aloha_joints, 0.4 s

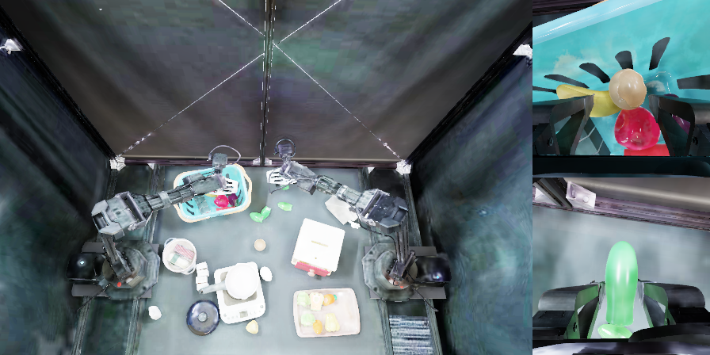R joints -37 26 -5 -13 58 51, 336 -84 69, 28 3 -96, 14 -99 1, 31. L joints 37 15 17 23 52 -64, 299 174 60, 33 8 -94, -4 -99 -10, 55. Camera -187 28 1252, 41 -3 -91, 0 -100 4
[0.652, 0.263, 0.295, 0.406, 0.912, -1.110, 0.89, -0.644, 0.450, -0.096, -0.233, 1.009, 0.896, 0.50]

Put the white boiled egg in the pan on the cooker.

[0.502, 0.117, 0.205, 0.349, 1.146, -1.088, 1.00, -0.644, 0.450, -0.096, -0.233, 1.009, 0.896, 0.27]
